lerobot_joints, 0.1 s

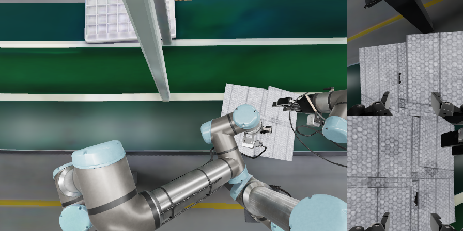R joints 51 -86 123 -114 -67 -30, 448 -447 106, 8 43 -90, 19 88 44, 66. L joints 21 -51 82 -143 -104 -59, 341 -333 104, -9 -42 -90, 20 88 -43, 68. Camera 294 2 993, 13 3 -99, 0 -100 -3
{"right_j1.pos": 50.7, "right_j2.pos": -85.9, "right_j3.pos": 122.5, "right_j4.pos": -113.7, "right_j5.pos": -67.5, "right_j6.pos": -29.5, "right_grip.pos": 76, "left_j1.pos": 20.6, "left_j2.pos": -51.1, "left_j3.pos": 82.3, "left_j4.pos": -143.2, "left_j5.pos": -103.7, "left_j6.pos": -59.4, "left_grip.pos": 78}

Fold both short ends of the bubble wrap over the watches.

{"right_j1.pos": 42.4, "right_j2.pos": -89.1, "right_j3.pos": 114.3, "right_j4.pos": -99.2, "right_j5.pos": -69.6, "right_j6.pos": -38.2, "right_grip.pos": 100, "left_j1.pos": 23.2, "left_j2.pos": -62.3, "left_j3.pos": 90.5, "left_j4.pos": -139.7, "left_j5.pos": -104.2, "left_j6.pos": -56.8, "left_grip.pos": 100}
